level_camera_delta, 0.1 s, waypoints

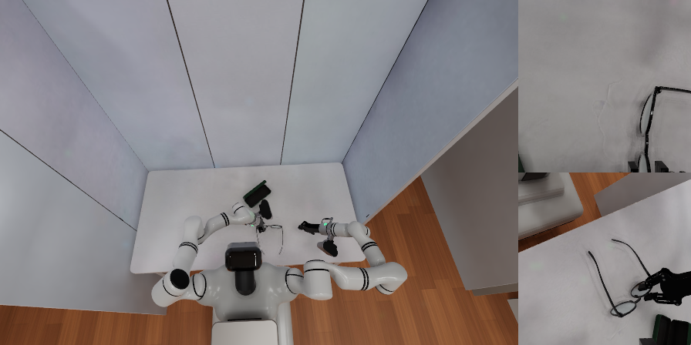R 207 1297 404, -60 75 28, -68 -66 32, 0. L 27 1424 451, 31 95 11, 20 5 -98, 23. Camera 1474, 0 88 48, 100 0 0

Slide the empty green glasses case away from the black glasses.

R500500500499500499500 L495485500500500500501
